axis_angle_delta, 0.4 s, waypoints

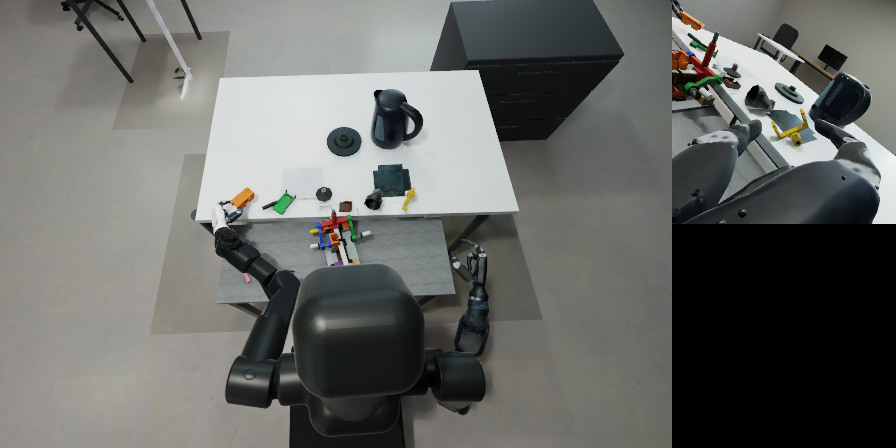R 354 -358 154, 75 66 -3, 58 -64 51, 43, tips -2 95 168, -4 159 182, -10 98 117, -31 99 119, -48 100 120. L 581 407 54, 62 -48 -62, 62 79 0, 39, tips -7 107 159, -6 170 168, 8 110 110, 33 113 109, 41 114 111. Camera 40 24 1092, 40 1 -92, -2 -100 -2

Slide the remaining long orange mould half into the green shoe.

right position: 0.0 0.0 0.0; gripper: 5.0; thumb: 0.0 0.0 0.0; index: 0.0 0.0 0.0
left position: -1.6 -11.6 6.4; rotation: 0.78 -0.14 -0.61 26.0; gripper: 0.0; thumb: 0.0 0.0 0.0
